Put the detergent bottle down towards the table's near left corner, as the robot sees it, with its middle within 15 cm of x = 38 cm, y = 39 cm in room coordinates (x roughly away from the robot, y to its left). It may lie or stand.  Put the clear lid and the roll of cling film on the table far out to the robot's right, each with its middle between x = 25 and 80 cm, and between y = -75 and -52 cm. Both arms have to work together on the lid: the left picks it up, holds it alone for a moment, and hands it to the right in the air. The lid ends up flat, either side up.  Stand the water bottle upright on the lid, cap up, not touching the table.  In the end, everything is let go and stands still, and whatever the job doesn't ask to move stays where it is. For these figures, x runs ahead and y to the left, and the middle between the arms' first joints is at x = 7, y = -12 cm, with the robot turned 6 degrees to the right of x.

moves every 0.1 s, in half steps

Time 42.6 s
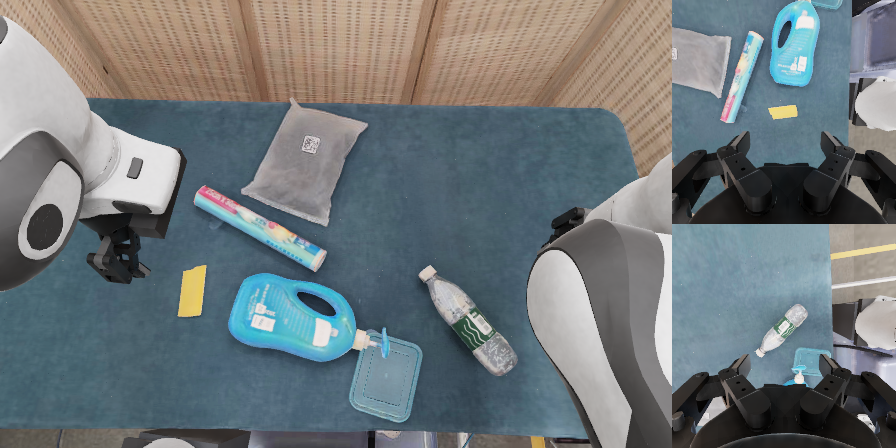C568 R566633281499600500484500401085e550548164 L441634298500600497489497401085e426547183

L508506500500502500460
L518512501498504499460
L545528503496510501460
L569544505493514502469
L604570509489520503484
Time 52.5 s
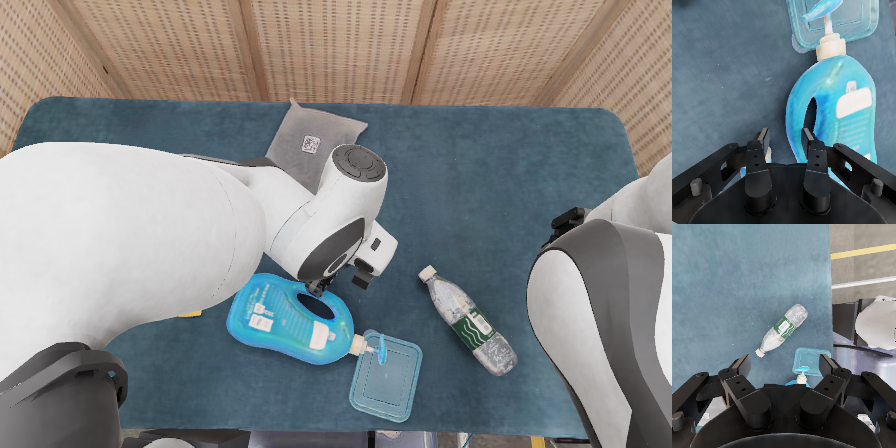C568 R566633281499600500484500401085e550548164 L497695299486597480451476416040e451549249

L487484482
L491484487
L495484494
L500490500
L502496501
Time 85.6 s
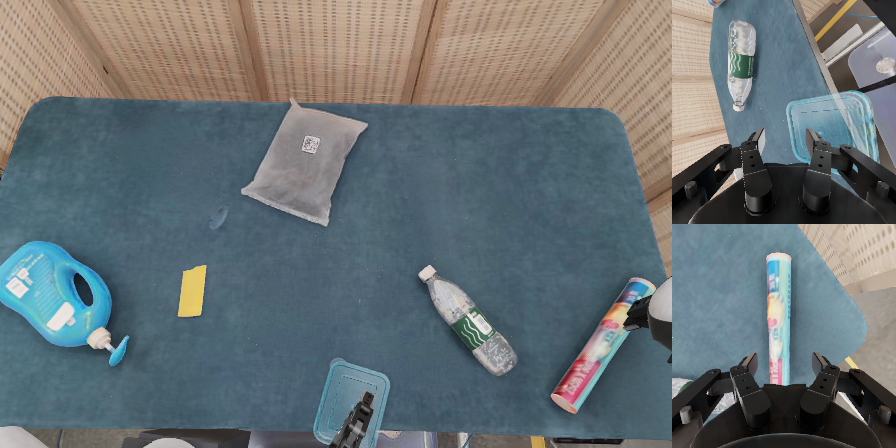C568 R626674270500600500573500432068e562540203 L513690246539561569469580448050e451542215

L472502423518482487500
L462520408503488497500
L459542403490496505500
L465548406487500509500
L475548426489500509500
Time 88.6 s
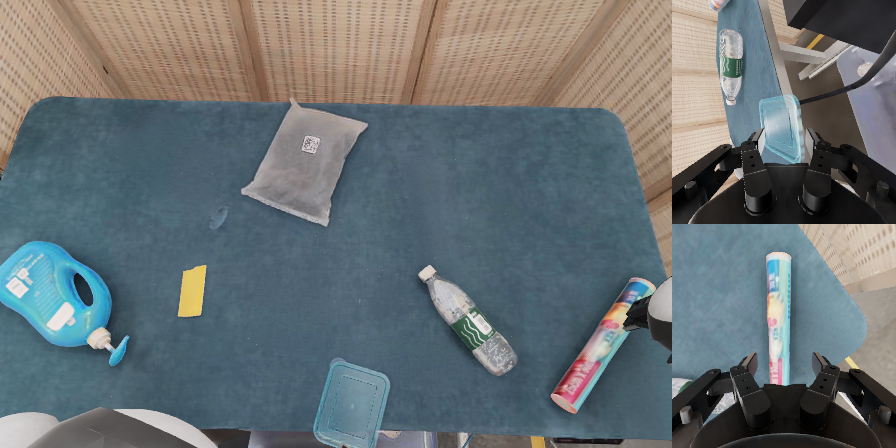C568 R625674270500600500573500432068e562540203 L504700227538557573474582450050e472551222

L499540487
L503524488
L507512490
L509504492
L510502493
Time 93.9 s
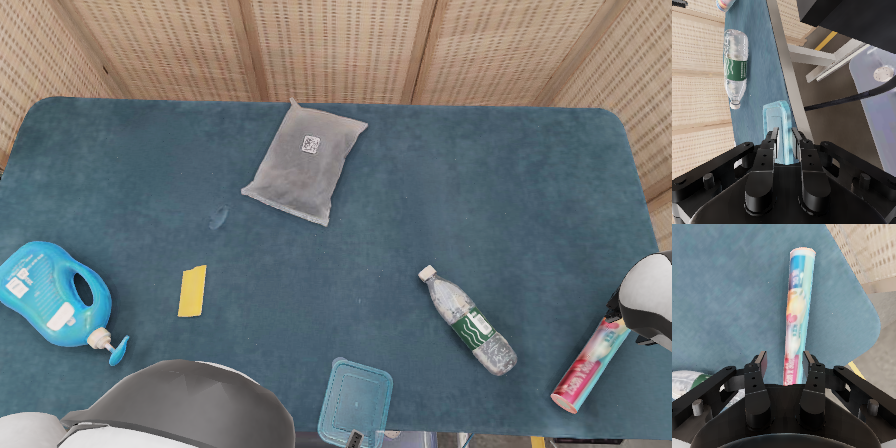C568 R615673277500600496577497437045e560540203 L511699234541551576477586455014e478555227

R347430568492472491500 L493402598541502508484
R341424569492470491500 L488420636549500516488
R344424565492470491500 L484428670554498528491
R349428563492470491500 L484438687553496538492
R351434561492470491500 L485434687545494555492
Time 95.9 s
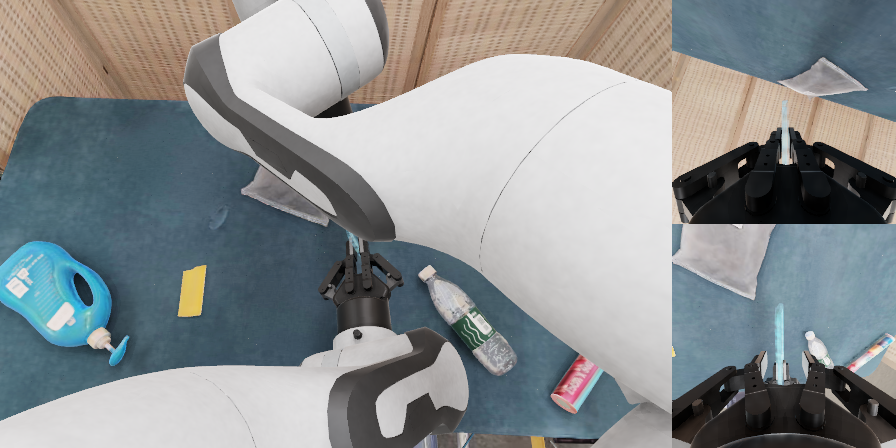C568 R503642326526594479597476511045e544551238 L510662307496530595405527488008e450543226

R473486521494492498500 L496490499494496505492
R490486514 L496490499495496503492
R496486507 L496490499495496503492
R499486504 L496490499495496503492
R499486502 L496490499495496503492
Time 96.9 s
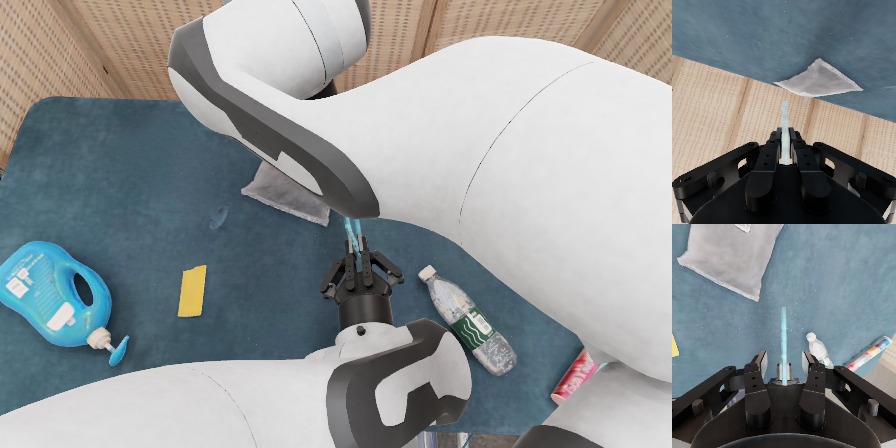C568 R501641328527594478596476512045e543553242 L510662308494532594404525485008e450543226

R500492500 L499490496
R500494500 L498490493
R500494500 L498490493
R500494500 L498490493
R500494500 L498490493
R500496500 L498490493
R502496501 L497490495
R502496501 L497492495
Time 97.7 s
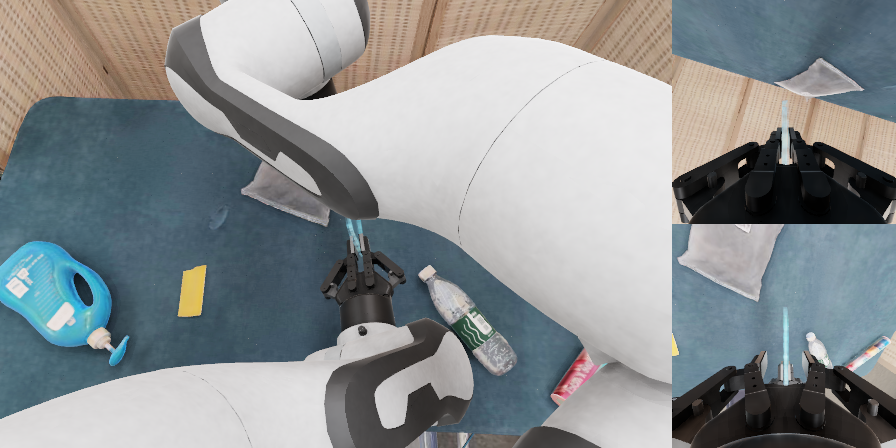C568 R501640328527594478596475513045e543553242 L510661308494533594404525485008e450543226

R502496501 L495494496
L493498496
L493500496
L493500496
L493502496
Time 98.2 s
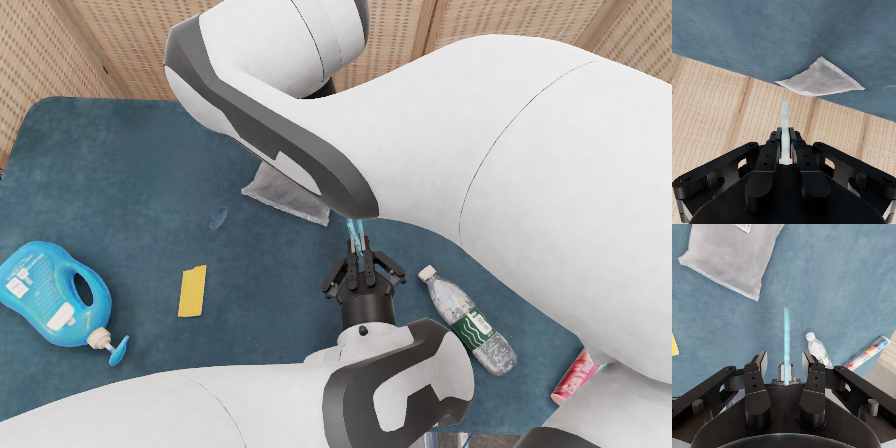C568 R501640328527594478596475513045e543553242 L511660308494532594404526485008e449542225

L493500496
L492500498
L492500498
L492500498
L495500496
L495500496
L497500497
L497498497
hold
R502510499
R507520496
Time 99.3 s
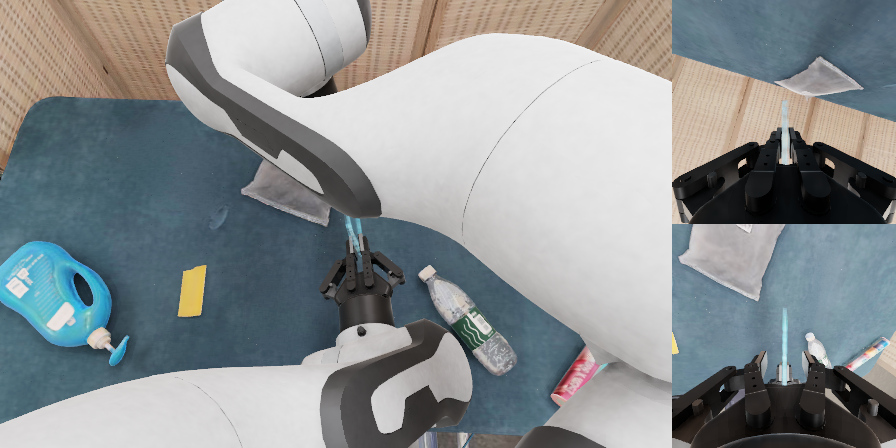C568 R501640328527594478596476514045e543553242 L510660307494532594404525485008e449542225

R512536493
R515548492
R517554492
R517554490
R515544492
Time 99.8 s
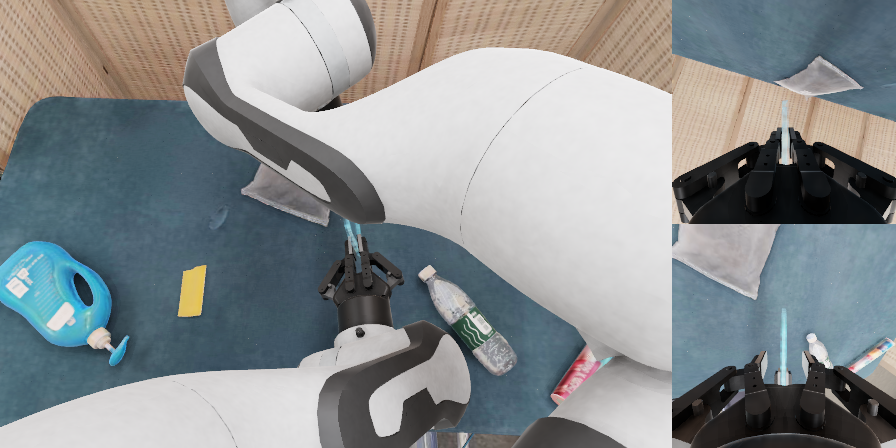C568 R503647326527593477596476514045e544554243 L510660307494532594404525485008e449542224

R512534493
R509522496
R507514498
R504508499
R504506501
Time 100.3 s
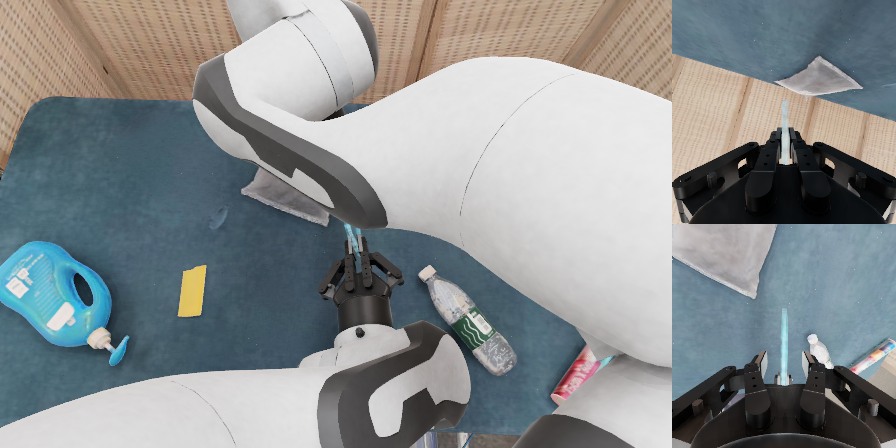C568 R504650326527593477596476515045e544554243 L510660307494532594404525485008e449542224

R504506501504502501460
R504506501504502501460
R504506501504502501460
R504506501504502501472
R504506499504502501487
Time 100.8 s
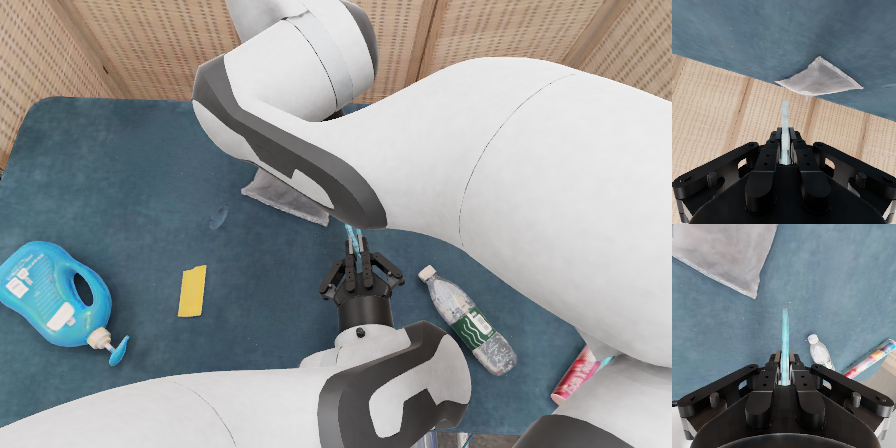C568 R504650326527593477596476515008e544554243 L510660307494532594404525485008e449542224

R506504500504502501492
R506504502504502501492
R506502502504502501492
R506502502
R506502502
R506502502
R506502502
R506502502
R506502502
R506502502
R506502502
R506502502
R506502502
R506502502
R506502502
R506502502 L499500502502500501537
R506502502 L499500502502500501537
R506502502 L498496491502500501537
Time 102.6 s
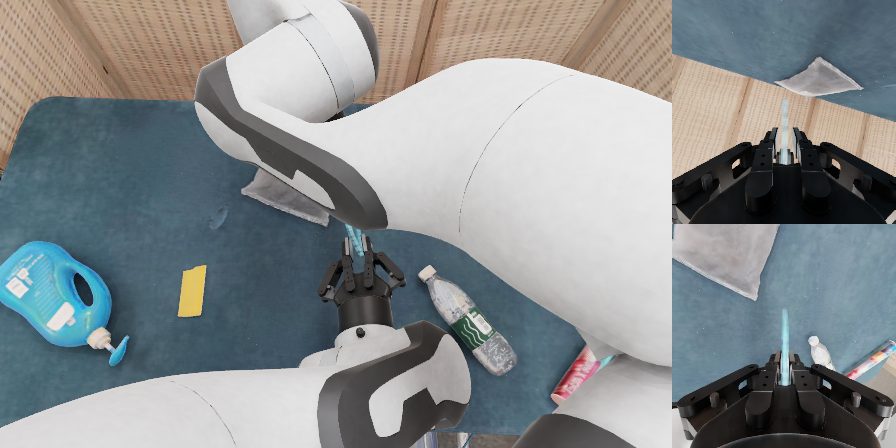C568 R504651326526594478596476514008e544554243 L510660307494533594404525485025e449542224

R507500496 L500492479502500501526
R505500504 L495486461499498498514
R502500513 L491476445497498497500
R523504528502502492492 L471474456486492492500
R547510541504502487492 L451474473478488490500
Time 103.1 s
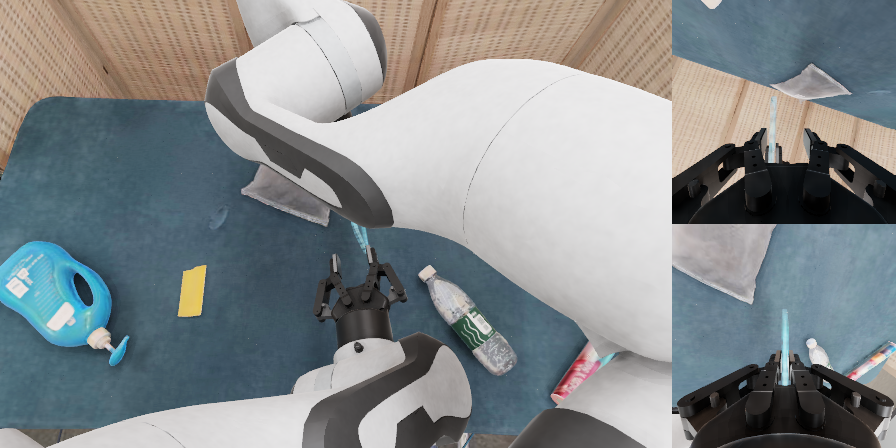C568 R507652328528594479596475513008e545554243 L508660301491537592406528480045e445541219

R588514548505506476492 L419474500464480481500
R617520550505508468492 L393474517455474477500
R642526549507512462492 L375476529448468472500
R655528547508514459492 L366474530444466469500
R663532541508516457492 L368476526444464469500
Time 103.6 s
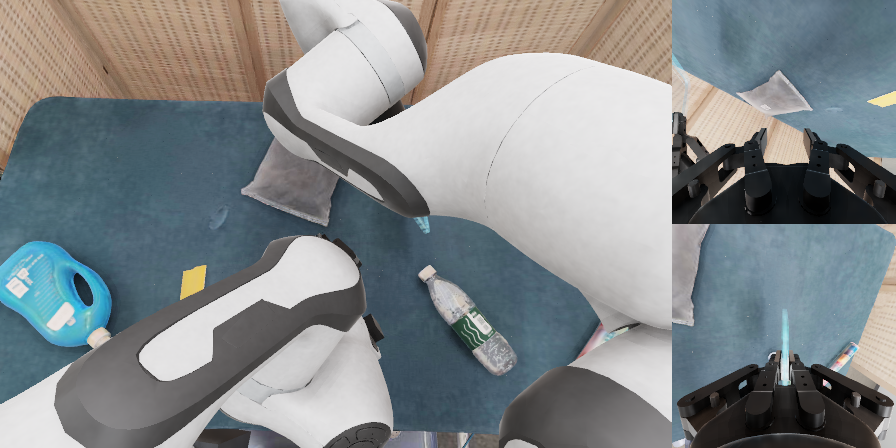C568 R533655338546587483589455508008e547555246 L488657304481566573418530451045e429541206

R664534537508516457492 L371482523443466467500
R663540533508514459492 L374486520443466467500
R664544531507514460492 L376490518443468467500
R663554528509512463492 L378492519443468467500
R661560528510512465492 L380494518443466467500
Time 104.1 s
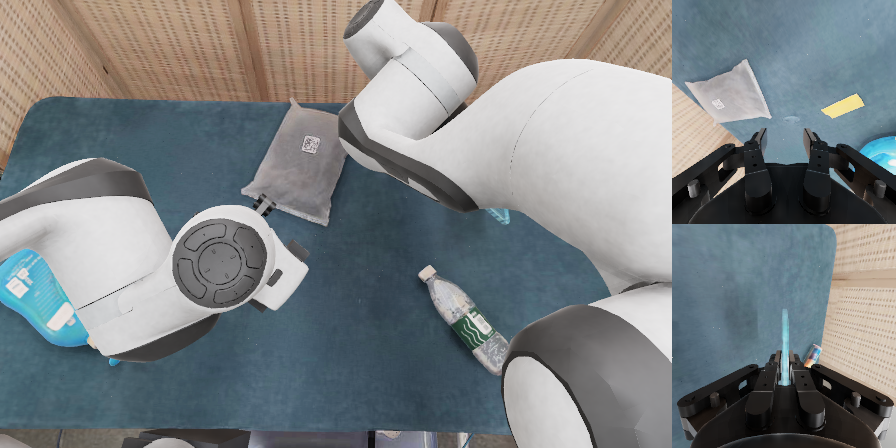C568 R567662343565574483575434500008e550559251 L463654308484591538441522422045e414544199

R660566523509512467492 L391492518446468472500
R658570521509512469492 L400488523447470474500
R657572520509510469492 L418488524454476478500
R653572519510510472492 L431490524459480482500
R634568520510508474492 L450498523470486489500
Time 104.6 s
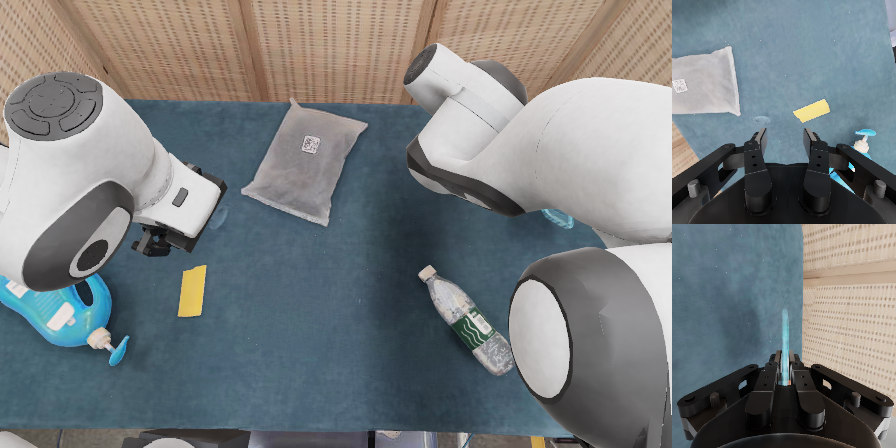C568 R599674345577561482561421494008e556566259 L445651310499600508460507409045e407545201

R617562521509508477492 L464506523476492495500
R577566522507506481492 L479512521483498501500
R545572525506506487492 L491514518488500505500
R517572528507504492492 L495514517490502507500
R502570528506502493492 L496514515491502508500
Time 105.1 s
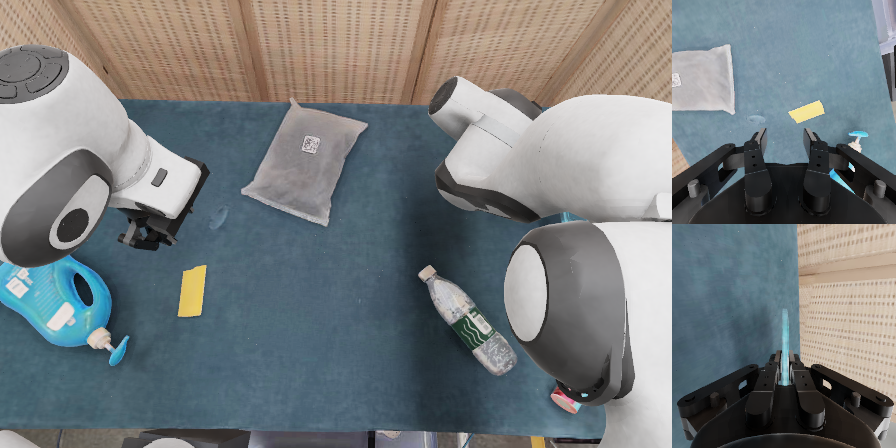C568 R612686344581556481555417491008e559574265 L442651311502600503463503407045e406545203

R499556527506502493492 L494512515492502506500
R500544523506502493492 L493510517492502506500
R500530523506502493492 L491510516492502506500
R500520523506502495492 L491510516494502507500
R500512521504502495492 L491510516494502507500
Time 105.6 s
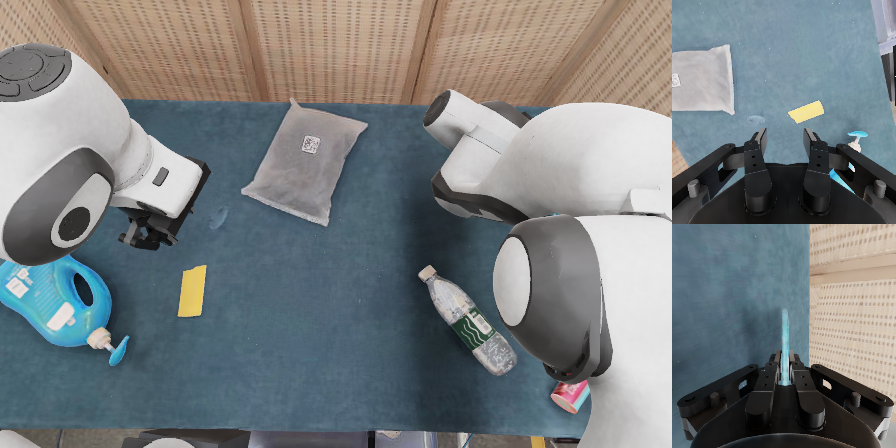C568 R612693345581556481555417491008e559578268 L442651311502600502463503407045e407545203

R500506521504502495492 L491512516494502507500
R501506519504502495492 L491512516494502507500
R501506519504502495492 L491512516494502507500
R501506519504502495492 L491512516494502507500
R501506519504502495492 L491512516494502507500
R501506519504502495492 L492512514494502507500
R501506517504502495492 L495510511494502505500
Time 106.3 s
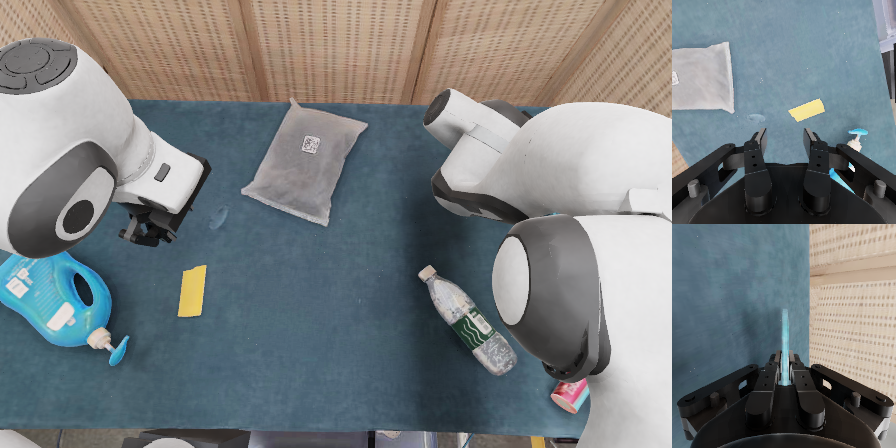C568 R612693346581556482555417491008e559579268 L442651312500600501463501407045e408544205

R500506515504502495492 L496508505495502503500
R499506510504502495492 L498506501
R498504508 L499504498
R496504505 L499502498
R496504505 L499502496
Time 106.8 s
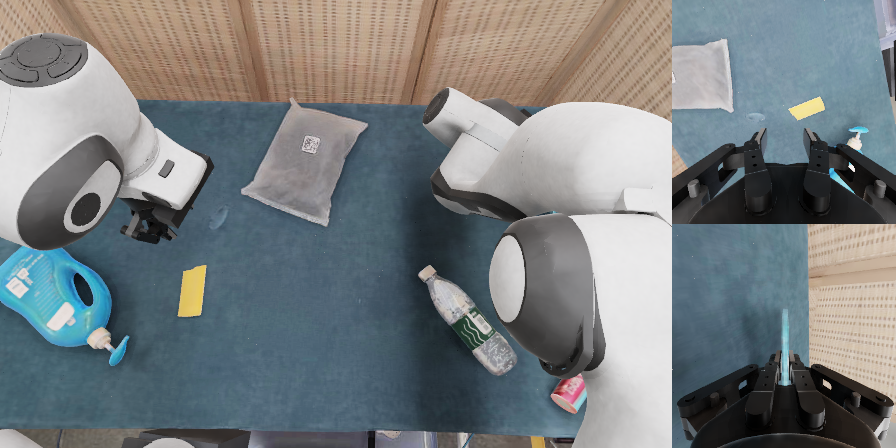C568 R612694347581555482554417490008e559580269 L441652313499600500463500407045e409543207

R496504505 L499502496
R496504505 L499502496
R496504505 L499502496
R496504505 L499502496
R497504503
R497504503
hold
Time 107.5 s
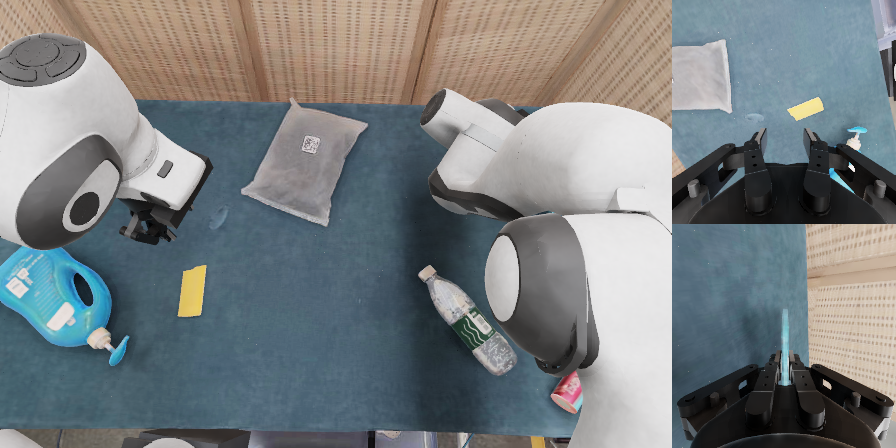C568 R612694347582554482553416489008e558581269 L441652313499600499462499407045e409543207

hold
hold
hold
R498508501500500500517
R496514501499500502517
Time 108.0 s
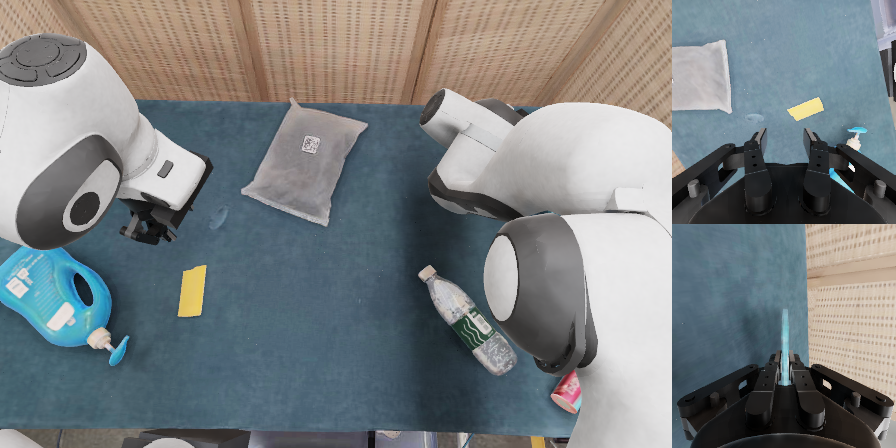C568 R612694347582554482553416489013e558581270 L441652313499600499462499407045e409543207

R489526503499500502517
R485536502499500502507
R478538504
R474536505
R460522509
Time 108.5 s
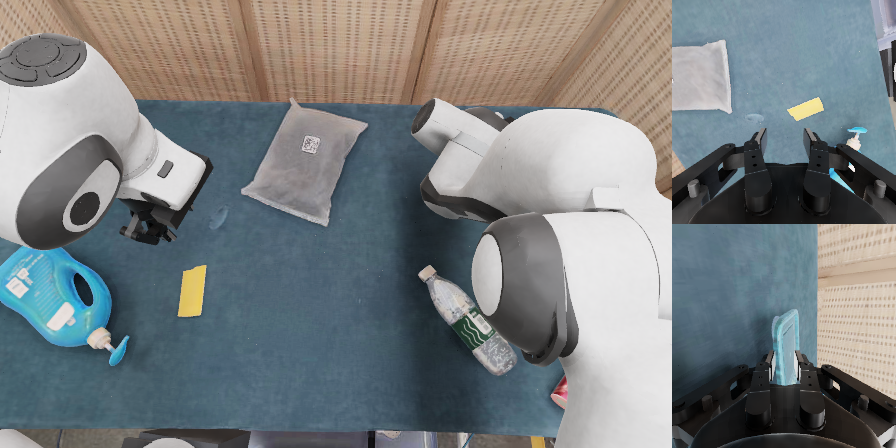C568 R609701348582554483553416489025e557585272 L441652313499600499462499407045e409543207

R447510512
R438492513
R435480510
R448448502498506501500
R460422495498508501500
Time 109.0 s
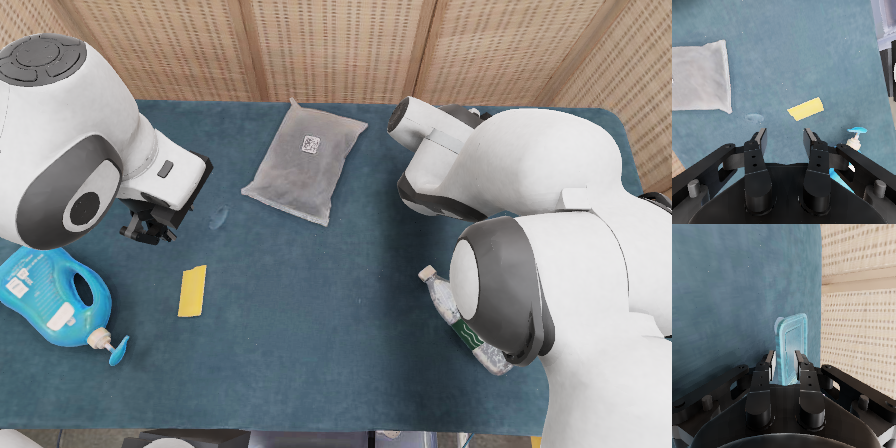C568 R599700352584553485552415489025e553587272 L441652313499600499462499407045e409543207

R467406470505516504540
R467394447513524504540
R459394411527538506540
R450400379538548505540
R442406354544554505534
